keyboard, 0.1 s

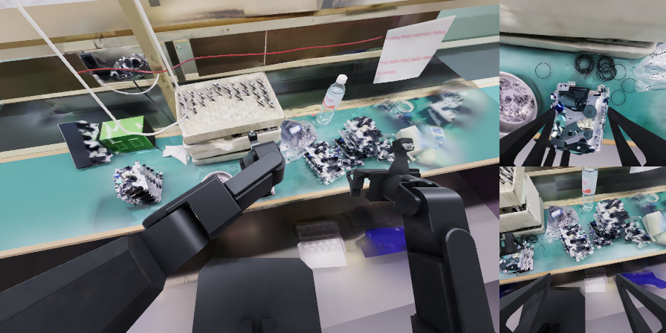R 307 438 226, 0 71 70, 100 1 0, 99. L 25 584 326, -8 96 25, 95 0 30, 79. Base. Camera 647, -1 87 50, 100 1 0

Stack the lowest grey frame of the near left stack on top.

L> x19
